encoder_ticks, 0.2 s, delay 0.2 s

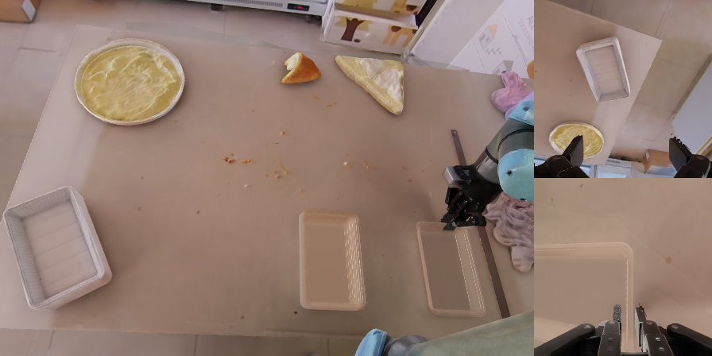R joints 43 -77 119 -115 -100 62, 338 -541 38, -32 10 -94, 90 -27 -34, 17. L joints 72 -127 111 -103 -82 -16, 375 368 426, 48 1 -87, -2 100 0, 87. Camera 246 36 750, 37 -22 -90, -25 -96 13
2536,1173,3400,741,906,2751,17,2870,609,3315,874,1119,1869,87

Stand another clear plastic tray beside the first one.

2541,1171,3387,764,905,2756,16,2870,609,3315,874,1119,1869,87
